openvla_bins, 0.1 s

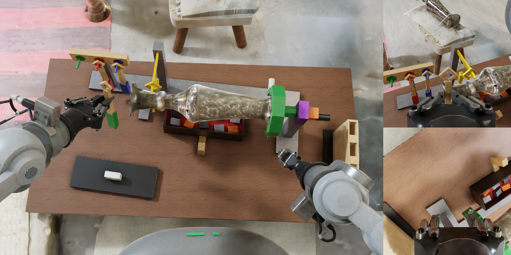R 243 78 1015, -8 -16 98, -80 -58 -16, 50. L -190 -68 926, 36 -40 84, 90 39 -20, 12. Camera 1289, 0 -31 -95

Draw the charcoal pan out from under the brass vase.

108 127 136 127 132 114 132 113 125 142 134 128 126 0
